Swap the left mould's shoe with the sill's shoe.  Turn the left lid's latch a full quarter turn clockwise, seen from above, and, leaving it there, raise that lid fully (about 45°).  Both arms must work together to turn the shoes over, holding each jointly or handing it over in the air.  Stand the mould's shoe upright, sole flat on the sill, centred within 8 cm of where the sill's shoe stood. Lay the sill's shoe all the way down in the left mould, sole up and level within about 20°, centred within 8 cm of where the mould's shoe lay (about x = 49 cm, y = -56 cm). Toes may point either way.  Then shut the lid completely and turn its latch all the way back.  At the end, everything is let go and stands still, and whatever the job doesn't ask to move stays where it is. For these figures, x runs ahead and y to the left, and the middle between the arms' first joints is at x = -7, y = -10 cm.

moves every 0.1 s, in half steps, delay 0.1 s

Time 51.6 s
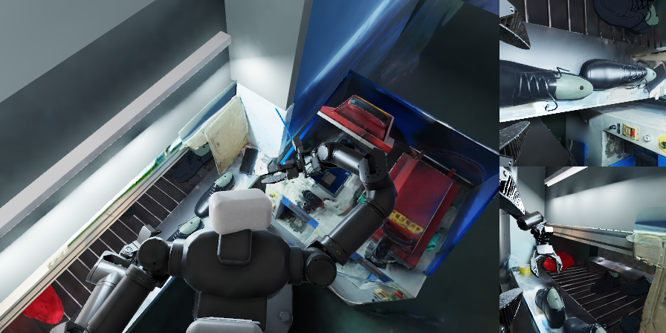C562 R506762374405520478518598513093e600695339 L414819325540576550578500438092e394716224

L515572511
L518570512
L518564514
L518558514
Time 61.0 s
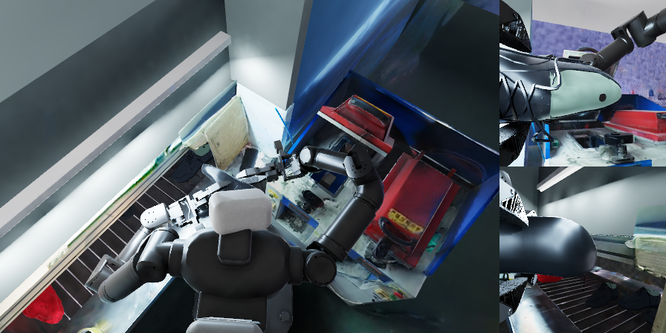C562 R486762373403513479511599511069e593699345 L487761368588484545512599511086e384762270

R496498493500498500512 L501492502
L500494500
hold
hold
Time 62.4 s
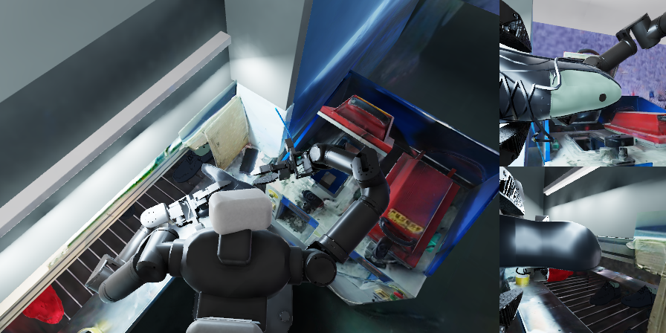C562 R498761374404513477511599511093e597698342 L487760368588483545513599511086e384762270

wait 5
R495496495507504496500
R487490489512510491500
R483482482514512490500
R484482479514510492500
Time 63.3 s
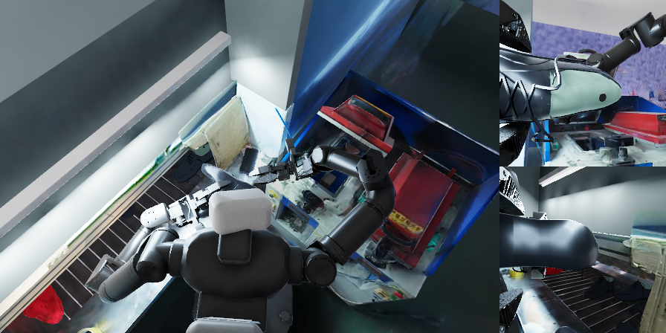C562 R497760373403519483517597516093e601695338 L487760368588483545513599511086e384762270

R484484479514510492500
R482484478514510490500
R487488483509506494500
R494492491
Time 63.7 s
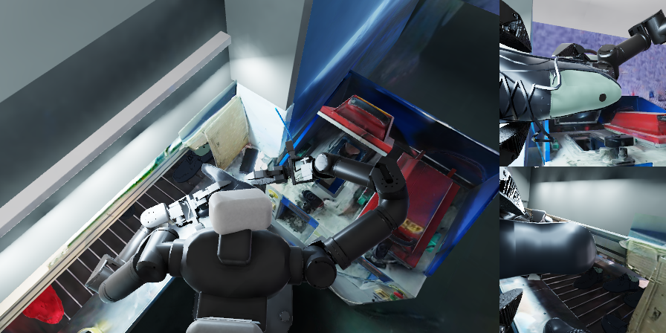C562 R494758370404527492525594524093e607692330 L487760368588483545513599511086e384762270

hold
hold
hold
R487504499
R477506498
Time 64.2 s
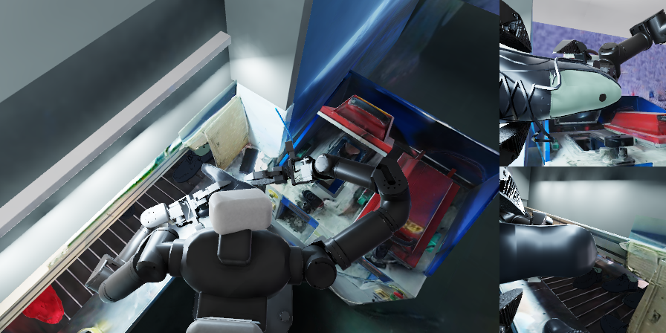C562 R493757370404528493525594525093e607692330 L487760368588483545513599511086e384762270

R469510494
R467510492
R467510492
R467508492
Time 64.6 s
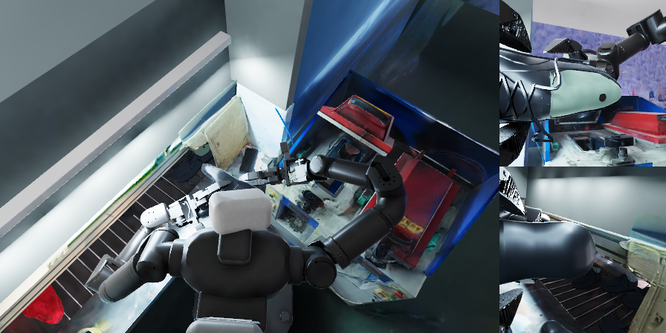C562 R488759370404528494525594525093e605692332 L487760368588483545513599511086e384762270

R480504495498498501460
R493502496498498501460
R500500500501500502460
R500500500501500502460
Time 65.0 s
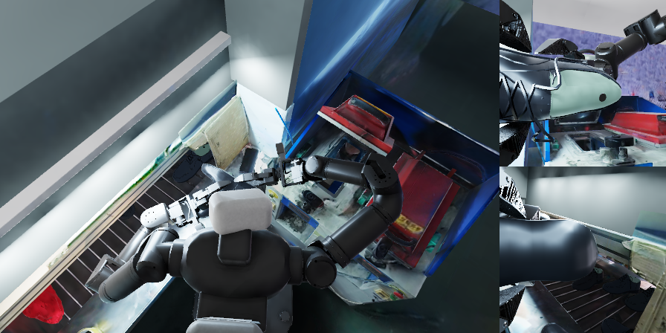C562 R485760369404528493525594524086e603693335 L487760368588483545513599511086e384762270

R498500501500500500460
R498500501500500500460
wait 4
R495488503503500503490 L498512501498500501490
R493476506503500505490 L496524499495500503490
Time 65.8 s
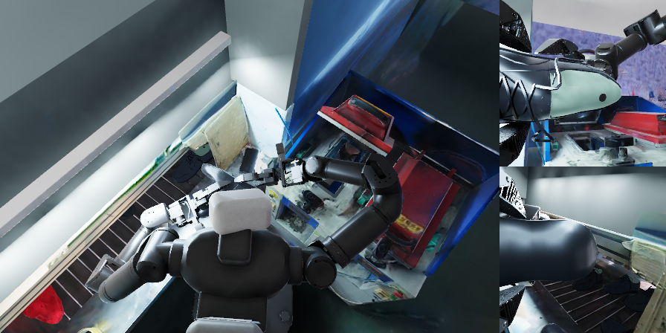C562 R485760369404527493525594524086e603693334 L487760368588483544513599511086e384762270

R493476506 L498524499495500503514
R495480505 L499522498497500505508
R495480505 L499522498497500505507
R495482505 L500522500497500505500
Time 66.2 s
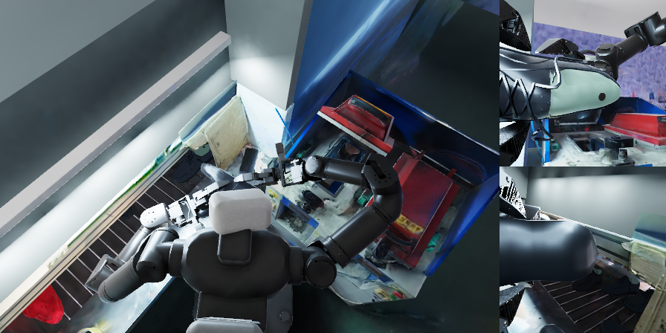C562 R485760369404527493525594525086e603693335 L486760368588483545514598511088e384762270

R495482505 L500522500497500505500
R497482505 L499522498497500505500
R497482503 L499520498497500505500
R495482503 L499520498497500505500
R495482503 L500520500497500505500
R497482503 L500520500497500505500
R497482503 L478524487
R495482503 L457528476
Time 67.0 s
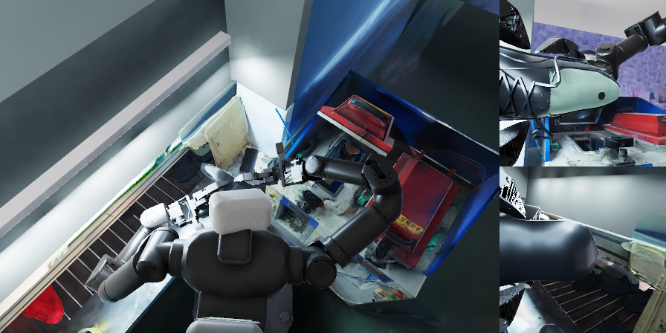C562 R485760369404527493525594525086e603693335 L486760368588482545514598511092e383761269

R495482503 L431534466498500507500
R497482503 L417538460498500507500
R537482509509512485490 L413542461496498507500
R581484516514524467490 L418540462496498507500
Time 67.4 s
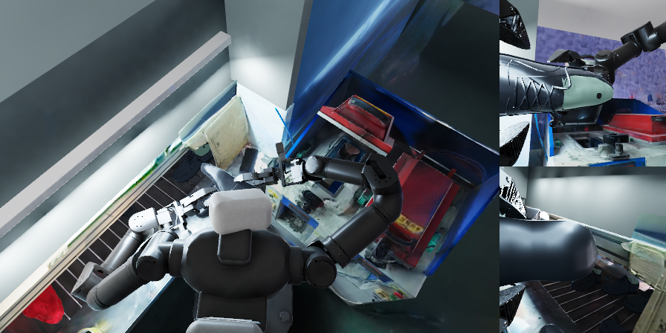C562 R486760369405530495528593526086e605692332 L472762360588481544515598512092e379752262

R600474519518530464490 L434536468496498507500e484454471
R597472514518530464490 L446534475496498507500e487462481
R596474512518528464490 L455528487483494505500
R594474513518528466490 L456522499469490500500
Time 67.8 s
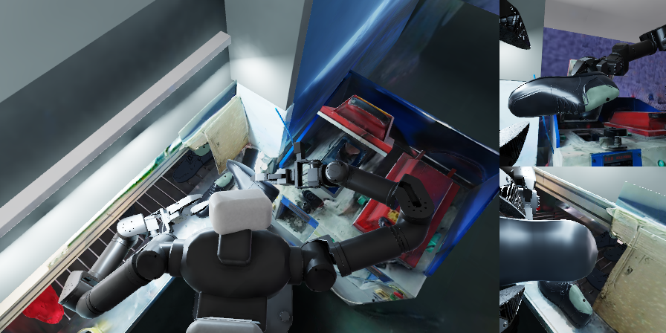C562 R507760373420557518560576526086e618691311 L460764355587482546515598510092e376744256

R595472516518528466490 L459518500465488499500
R595472515520528464490 L460520498465488499500
R593474517520528464490 L462518496465488499500
R591476516520528464490 L462516496465488499500
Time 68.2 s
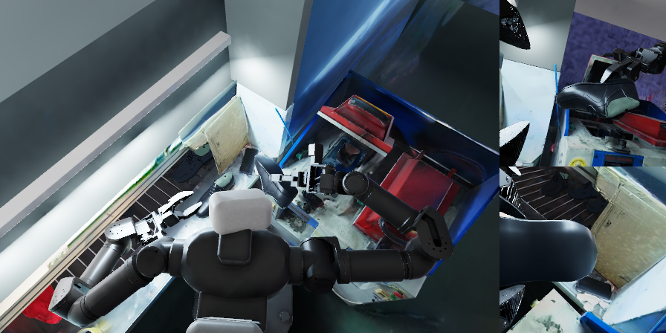C562 R527760375443573537582555519086e625700295 L453764356582489555519598491092e375737251

R590478522518530466490 L460516496465488499500
R590478528519534468490 L458518498465486499500
R593482540519538470490 L460518496467488498500
R590486543517540471490 L462516496467488498500
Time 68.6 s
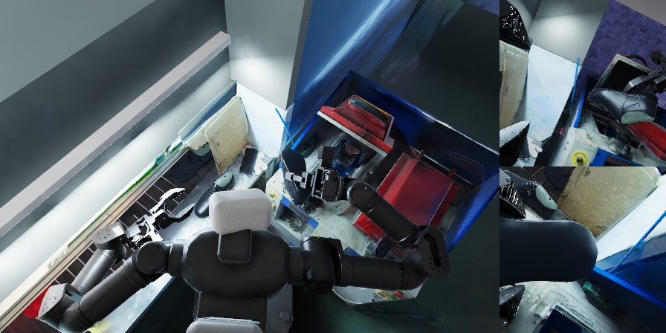C562 R550758380479580557597526499086e626713288 L443764357576500566527591469092e375727245

R589490549516546475490 L476516496478494502500
R586496552514548476490 L494516491491500504500
R584502554513548478490 L500516492
R583504555513546478490 L500516494
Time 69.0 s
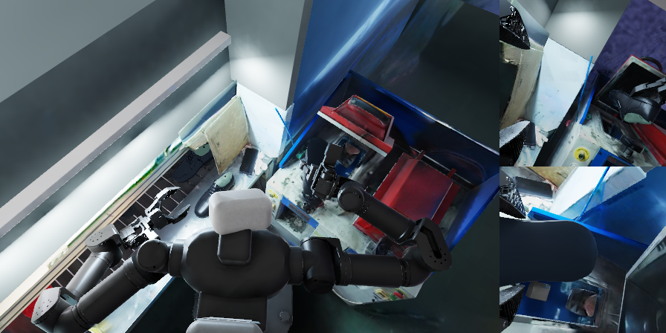C562 R568757389511575566595512471086e626709290 L439764357572506569530587460092e376722243

R579514556510538481490 L498516494
R575520559508532483490 L500518494
R571528560507524488490 L500518494
R568532561506518490490 L500518494
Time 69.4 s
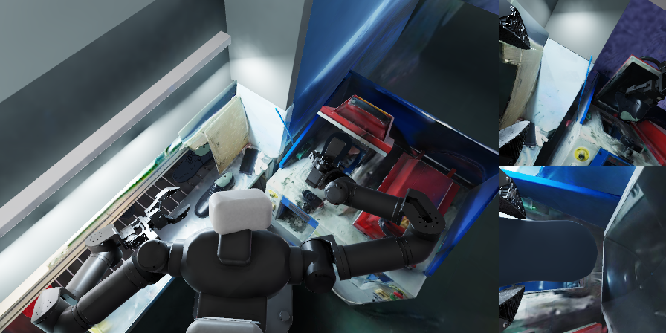C562 R586761401541567562582503443086e621692305 L439764357573507569530587460092e376722243

R563552552501510496490 L500518494
R561570542495504497490 L500516494
R561568542 L499512496
R559556551498502501490 L498508499
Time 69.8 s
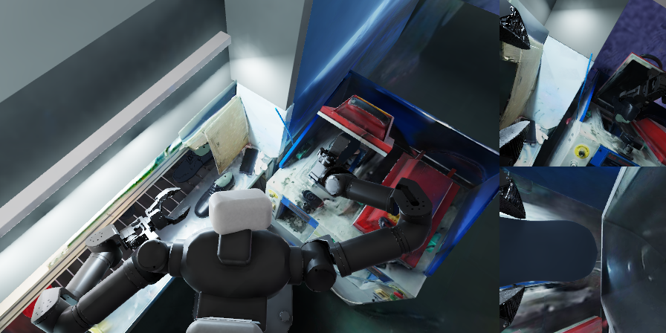C562 R597772409546567559579500438086e618691313 L440765357573508568529587459092e376722243

R549544551 L498508499
R541540547 L498508499
R523538531 L498508499
R511534518 L499506498
